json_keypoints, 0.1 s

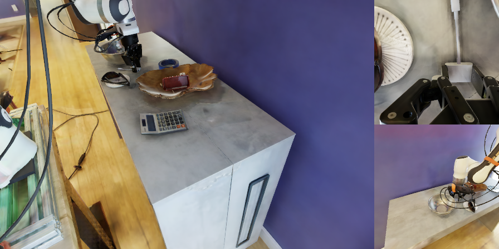R 482 383 14, 1 0 -100, 77 64 0, 37. Camera 207 -534 437, 38 66 -65, 84 -54 -6
{"arm": {"points": [481.2, 383.1, 133.6, 460.0, 364.4, 13.6, 504.1, 400.7, 13.7]}}

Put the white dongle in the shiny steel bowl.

{"arm": {"points": [479.5, 381.0, 137.0, 471.7, 374.3, 17.0, 487.2, 387.0, 16.9]}}
